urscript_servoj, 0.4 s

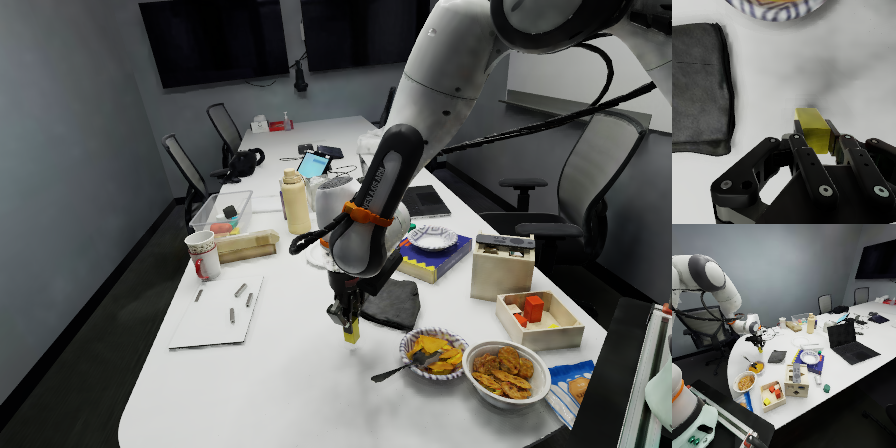R joints 10 38 2 -118 -3 156 0, 565 120 74, -1 0 -100, -21 98 0, 28. Camera 109 562 630, 66 -62 -43, -72 -69 -10
servoj([0.1771, 0.6604, 0.0269, -2.0606, -0.0489, 2.7234, -0.0066])
rq_move(172)

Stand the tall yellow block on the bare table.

servoj([0.1788, 0.7236, 0.0219, -2.0170, -0.0522, 2.7535, -0.0072])
rq_move(254)
